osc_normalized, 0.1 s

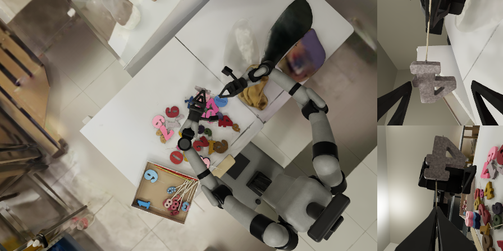R 527 -170 182, 32 93 19, 12 16 -98, 1. L 599 -117 175, 33 -94 -13, -4 12 -99, 86. Camera 517 95 1366, 3 -5 -100, -78 -63 0

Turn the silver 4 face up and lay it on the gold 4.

[0.000, 0.000, 0.000, 0.000, 0.000, 0.000, 1.00, 0.004, -0.017, -0.005, 0.000, 0.000, 0.000, -0.93]
